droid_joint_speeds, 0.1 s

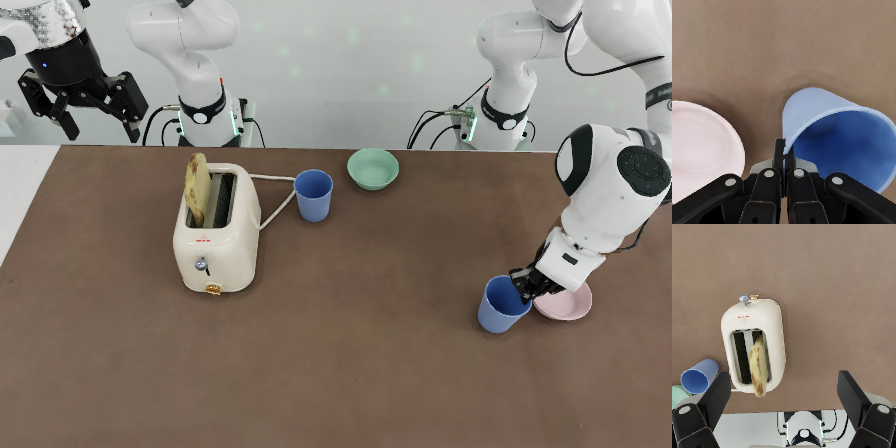R joints 5 -4 -4 -91 1 88 7, 531 -378 386, 4 3 -100, -8 -100 -3, 87. L joints 2 17 -15 -105 -1 123 -14, 622 300 94, 0 -10 -99, 11 -99 10, 3. Camera 1039 -49 884, -59 0 -81, -1 100 1

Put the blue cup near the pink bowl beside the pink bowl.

[0.00, 0.00, 0.00, 0.00, 0.00, 0.00, 0.00, 0.00, -0.02, 0.02, 0.00, -0.06, 0.05, 0.09, -0.03, 1.00]
